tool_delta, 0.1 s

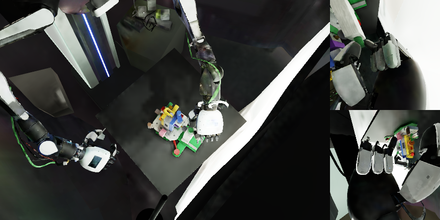R -225 1118 192, 49 44 75, -72 -28 64, 55, tips 35 114 71, 39 35 78, 22 74 5, 36 74 -9, 47 74 -25. L 112 1099 234, -73 65 -21, 33 7 -94, 10, tips 43 -89 72, 42 -49 75, 28 -73 16, 41 -70 3, 56 -67 -11. Camera 1244, 0 96 27, 100 0 0

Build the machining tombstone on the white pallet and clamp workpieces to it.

R500500500500500500505t500500500i500501500 L498499504501499500491t500500500
